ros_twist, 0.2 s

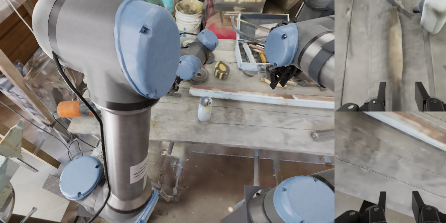R 370 -282 221, -1 0 -100, 37 -93 0, 30. L 468 113 53, 1 51 -86, 100 -1 0, 33. Camera -119 -1 754, 54 12 -83, 12 -99 -6

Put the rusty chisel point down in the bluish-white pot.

right_twist: {linear: {x: 0.000, y: 0.000, z: 0.000}, angular: {x: 0.00, y: 0.00, z: 0.00}}
right_gripper: {position: 0.030}
left_twist: {linear: {x: -0.001, y: 0.002, z: -0.091}, angular: {x: 0.01, y: 0.02, z: 0.03}}
left_gripper: {position: 0.034}
